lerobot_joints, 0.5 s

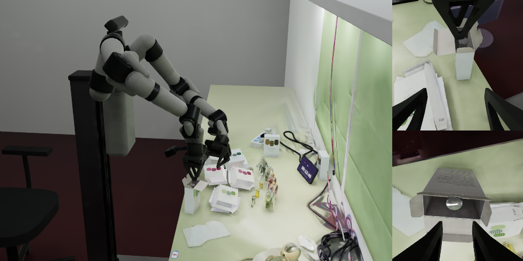R joints -73 67 -91 -99 -50 -39 -37, 331 -277 138, 3 0 -100, 18 98 1, 32. L joints -32 18 -56 -85 12 3 -59, 376 -166 138, -32 -82 -47, -93 37 0, 64. Camera 471 -1756 857, -9 94 -34, 100 9 0
{"right_j1.pos": -72.6, "right_j2.pos": 66.6, "right_j3.pos": -91.4, "right_j4.pos": -99.0, "right_j5.pos": -50.3, "right_j6.pos": -39.5, "right_j7.pos": -37.1, "right_grip.pos": 35, "left_j1.pos": -32.3, "left_j2.pos": 18.1, "left_j3.pos": -56.4, "left_j4.pos": -84.9, "left_j5.pos": 12.4, "left_j6.pos": 3.3, "left_j7.pos": -58.8, "left_grip.pos": 71}

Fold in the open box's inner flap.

{"right_j1.pos": -75.6, "right_j2.pos": 72.1, "right_j3.pos": -94.0, "right_j4.pos": -106.0, "right_j5.pos": -42.6, "right_j6.pos": -28.9, "right_j7.pos": -43.4, "right_grip.pos": 34, "left_j1.pos": -32.3, "left_j2.pos": 18.1, "left_j3.pos": -56.4, "left_j4.pos": -84.9, "left_j5.pos": 12.4, "left_j6.pos": 3.3, "left_j7.pos": -58.8, "left_grip.pos": 72}
